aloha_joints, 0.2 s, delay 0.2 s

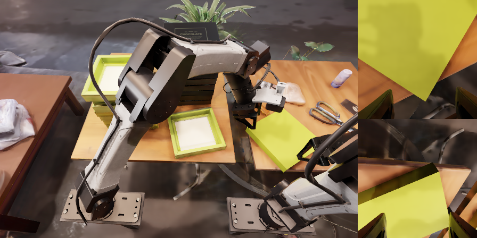R joints -56 79 49 -69 -18 110, 142 -335 89, 16 29 -94, -26 93 25, 59. L joints -48 132 109 -52 31 60, 267 -211 76, -24 -50 -83, -92 40 3, 58. Camera -85 8 559, 58 4 -82, 5 -100 -1
[-0.845, 2.301, 1.894, -0.911, 0.542, 1.055, 0.59, -0.970, 1.381, 0.857, -1.207, -0.307, 1.914, 0.60]

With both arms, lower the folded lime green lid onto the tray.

[-0.844, 2.302, 1.900, -0.914, 0.544, 1.055, 0.59, -1.005, 1.356, 0.800, -1.157, -0.336, 1.913, 0.59]
